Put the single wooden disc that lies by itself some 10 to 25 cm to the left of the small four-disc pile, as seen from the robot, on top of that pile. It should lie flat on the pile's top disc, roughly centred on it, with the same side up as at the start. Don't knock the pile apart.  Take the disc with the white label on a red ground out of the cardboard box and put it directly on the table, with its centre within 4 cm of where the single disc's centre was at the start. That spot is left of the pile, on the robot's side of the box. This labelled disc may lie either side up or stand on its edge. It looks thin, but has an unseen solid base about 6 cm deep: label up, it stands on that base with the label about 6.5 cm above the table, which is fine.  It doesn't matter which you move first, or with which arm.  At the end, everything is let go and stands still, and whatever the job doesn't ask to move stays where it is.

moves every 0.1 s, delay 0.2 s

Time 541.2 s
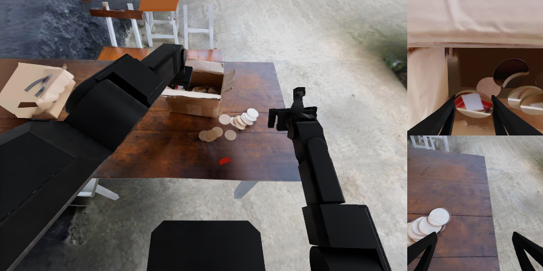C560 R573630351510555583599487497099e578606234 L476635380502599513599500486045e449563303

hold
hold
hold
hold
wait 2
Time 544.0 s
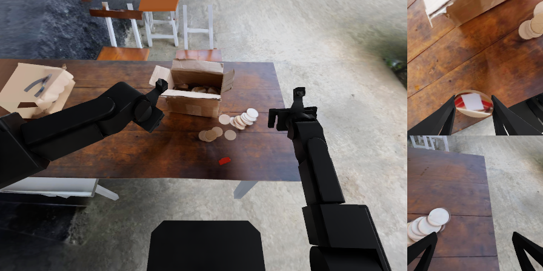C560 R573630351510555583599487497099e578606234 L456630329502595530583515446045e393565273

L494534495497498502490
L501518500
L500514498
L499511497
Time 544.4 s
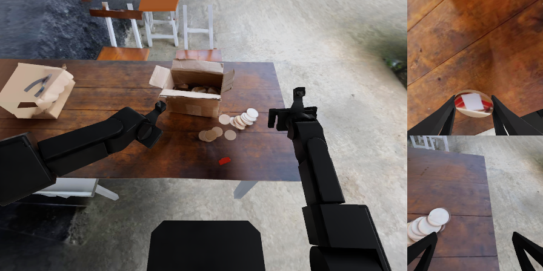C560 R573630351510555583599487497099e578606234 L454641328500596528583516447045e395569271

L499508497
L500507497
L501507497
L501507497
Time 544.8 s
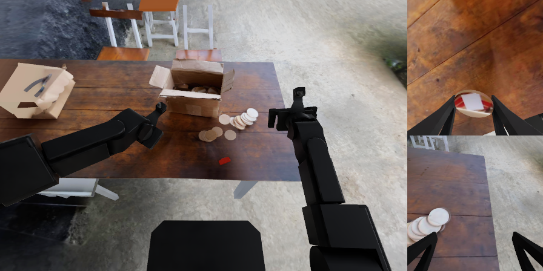C560 R573630351510555583599487497099e578606234 L454641328500596528584516447045e395569271

L501507497
L500504497
L499502499
hold
hold
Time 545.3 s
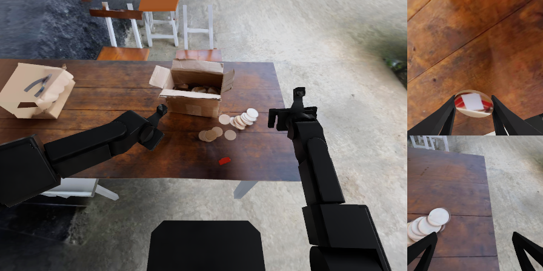C560 R573630351510555583599487497099e578606234 L454643327499596527583516447045e396570271

hold
hold
L500501500
L500503500
L500504499
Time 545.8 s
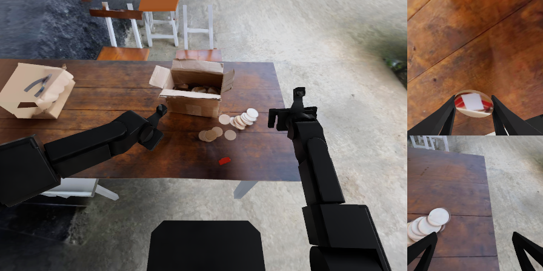C560 R573630351510555583599487497099e578606234 L454644327499596527583516447045e396570271

L501505499
L501504499
L501504500
L501503500
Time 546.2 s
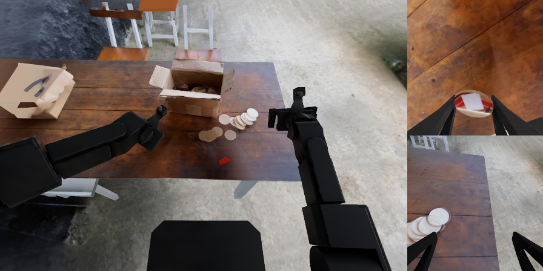C560 R573630351510555583599487497099e578606234 L454645327499596527583516447045e396571271

L501503500
L501503500
L500503500
L500500500
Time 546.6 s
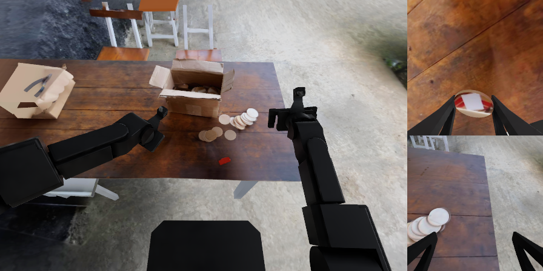C560 R573630351510555583599487497099e578606234 L454646327499596527583516447045e396571271

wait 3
L500500500500500500514
L500500500500500500510
L500500500500500500507
hold
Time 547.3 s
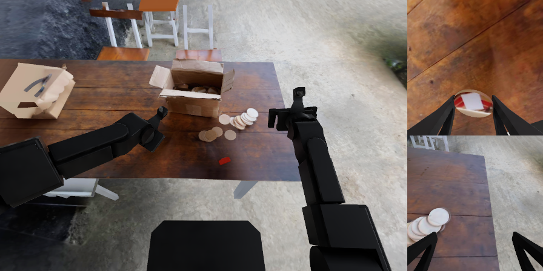C560 R573630351510555583599487497099e578606234 L454646327499596527583516447054e397571271

hold
hold
L500499500500500500516
L500499500500500500516
L500499500500500500510
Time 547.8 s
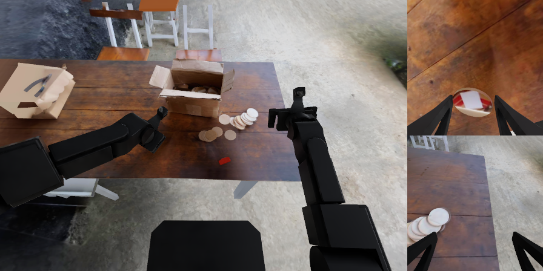C560 R573630351510555583599487497099e578606234 L454646327499596527583516447059e397571271

hold
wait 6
L500491500500500500505
L500483500500500500505
L498468500501501497510
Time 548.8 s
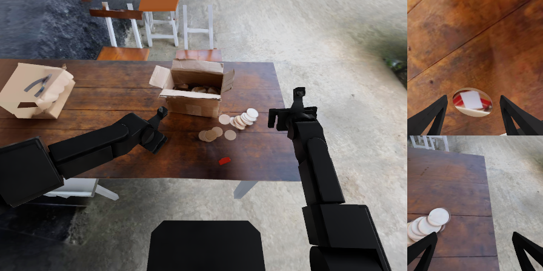C560 R573630351510555583599487497099e578606234 L453646327499597526583515447070e396571270

L495456501503501494507
L482451501504500490505
L477452500505500486500
L479464501505500490500
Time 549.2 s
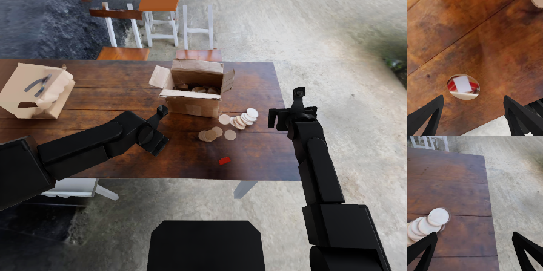C560 R573630351510555583599487497099e578606234 L454634323511596525583505445078e390566267

L483477498503500494500
L494490496501500496500
L495492499
L493493502
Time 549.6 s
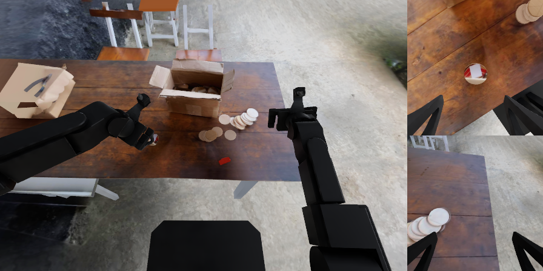C560 R573630351510555583599487497099e578606234 L451628323519594528583500444079e383561262

L493493503
L493493502
L493493502
L495495502
L498497501
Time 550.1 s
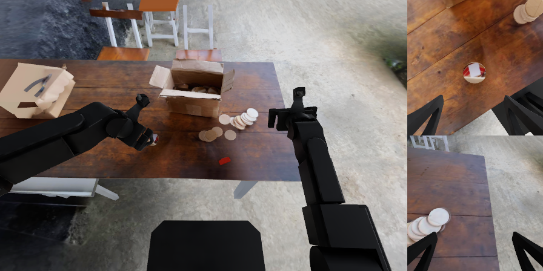C560 R573630351510555583599487497099e578606234 L449627323519594529583500445079e383560262

L500498501
L500498501
hold
hold
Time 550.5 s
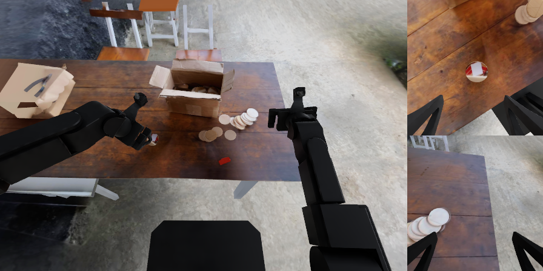C560 R573630351510555583599487497099e578606234 L449627323519594529583500445079e382560261

hold
hold
hold
hold
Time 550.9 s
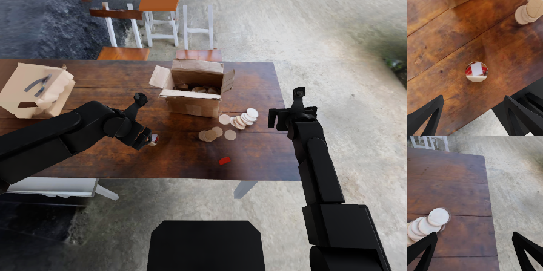C560 R573630351510555583599487497099e578606234 L449627323519594529583500445079e382560261

hold
hold
hold
hold
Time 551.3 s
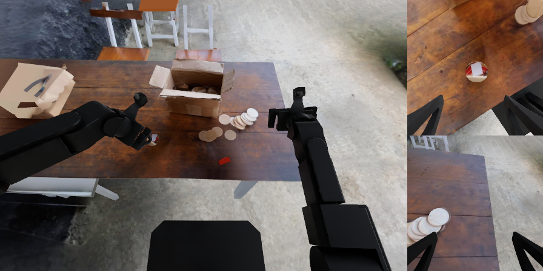C560 R573630351510555583599487497099e578606234 L449627323519594529583500445079e382560261

hold
hold
hold
hold
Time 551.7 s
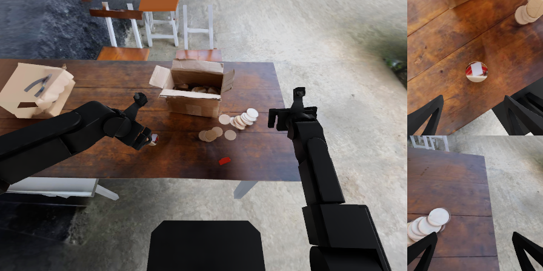C560 R573630351510555583599487497099e578606234 L449627323519594529583500445079e382560261

done
